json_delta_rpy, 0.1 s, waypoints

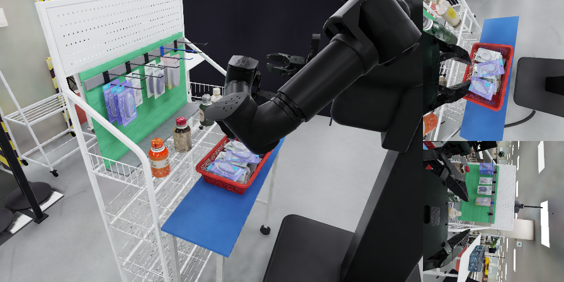R 340 -233 278, 99 15 7, 14 -99 9, 89. L 355 26 65, 14 -11 -98, -12 98 -12, 50. Camera 50 872 618, 36 -76 -54, -91 -42 0

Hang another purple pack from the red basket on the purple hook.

{"left": {"position": {"x": -5.5, "y": -16.0, "z": -9.6}, "rotation": {"roll": 4.5, "pitch": 0.4, "yaw": -0.1}}}
